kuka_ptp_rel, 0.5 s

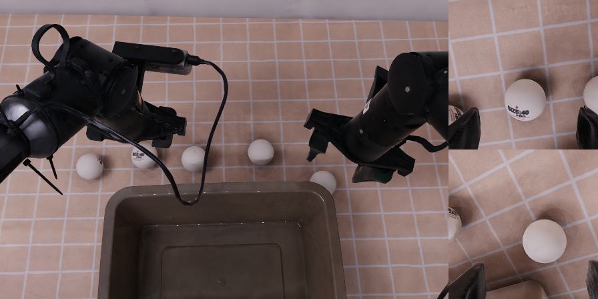R joints 17 106 -75 12 60 32, 343 -157 91, 0 21 -98, -37 -91 -19, 61. L joints -26 110 -82 2 55 -23, 378 120 94, 19 -2 -98, -9 -100 0, 62. Camera 91 -8 709, 40 1 -92, 3 -100 0

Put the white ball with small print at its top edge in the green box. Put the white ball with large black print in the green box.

R: PTP_REL {A1 0.53, A2 6.51, A3 3.63, A4 1.64, A5 -9.54, A6 -1.81}
R: GRIP(62.4)
L: PTP_REL {A1 -0.07, A2 4.19, A3 4.90, A4 -0.09, A5 -8.96, A6 -0.18}
L: GRIP(61.9)
